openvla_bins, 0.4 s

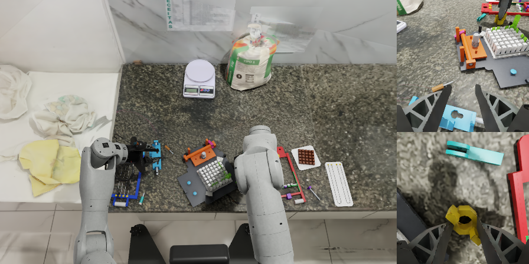R 216 157 1294, -2 48 88, 100 5 -1, 33. L -165 89 1226, 70 6 71, 35 84 -41, 37. Camera 1236, 2 -47 -88

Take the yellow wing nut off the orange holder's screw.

128 128 128 128 128 129 141 95 128 144 122 137 163 118
